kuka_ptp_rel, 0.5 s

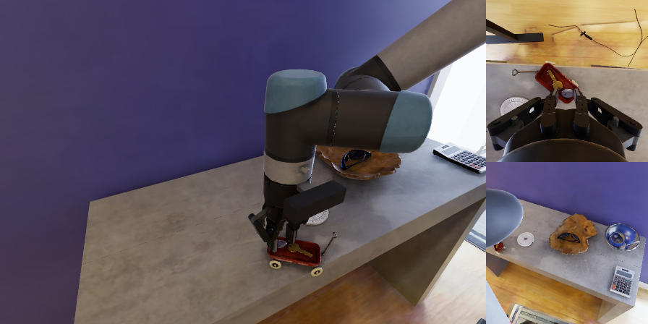R joints -136 -51 93 -131 -90 227, 380 552 63, 0 0 -100, 5 100 0, 32. Camera 143 768 427, 74 -42 -52, -51 -86 -3

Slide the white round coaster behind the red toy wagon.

PTP_REL {A1 -0.01, A2 -1.32, A3 -0.35, A4 1.66, A5 0.00, A6 -0.04}
GRIP(47.3)
